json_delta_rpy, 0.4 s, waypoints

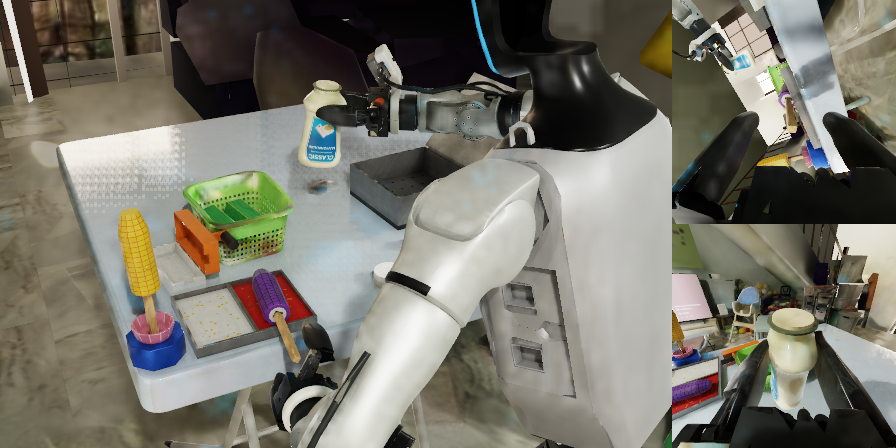R 430 -166 184, 83 56 -3, 56 -83 0, 44. L 231 106 21, 83 -56 -1, 23 37 -90, 67. Camera -261 594 571, 58 -66 -48, -75 -66 0

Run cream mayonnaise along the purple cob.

{"right": {"position": {"x": 0.1, "y": -0.6, "z": -0.4}, "rotation": {"roll": -0.2, "pitch": 0.2, "yaw": 0.6}, "grip": 0.00}, "left": {"position": {"x": 2.7, "y": 2.0, "z": 0.5}, "rotation": {"roll": -37.7, "pitch": 23.0, "yaw": -7.2}, "grip": 0.87}}
